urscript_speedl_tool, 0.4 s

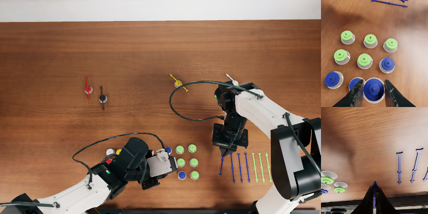R 192 843 195, -7 92 -39, 98 -2 -21, 3. L 14 843 143, 73 67 16, 23 -2 -97, 24. Camera 897, -1 92 38, 100 1 0

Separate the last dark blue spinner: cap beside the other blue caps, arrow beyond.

speedl(in_tool([-0.003, 0.019, 0.046, -0.11, 0.03, -0.32]), a=5) # right
rq_move(255) # right
speedl(in_tool([-0.032, 0.022, 0.012, -0.04, 0.00, 0.02]), a=5) # left
rq_move(255) # left
